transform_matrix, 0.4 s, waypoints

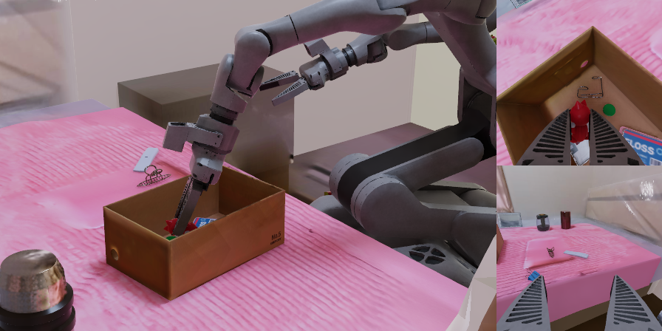R 341 -272 162, 93 -3 -37, -2 -100 3, 119. L 734 329 94, 41 7 -91, -15 -98 -14, 33. Camera 1016 1764 833, -27 -88 -38, -96 29 0
right matrix: 0.367 -0.017 0.930 0.341 0.022 -0.999 -0.027 -0.272 0.930 0.031 -0.367 0.162; gripper: 0.119
left matrix: 0.902 -0.146 0.407 0.734 -0.191 -0.979 0.072 0.329 0.388 -0.142 -0.910 0.094; gripper: 0.033

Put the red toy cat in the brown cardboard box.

left matrix: 0.903 -0.147 0.404 0.735 -0.194 -0.978 0.079 0.330 0.383 -0.150 -0.911 0.070; gripper: 0.000
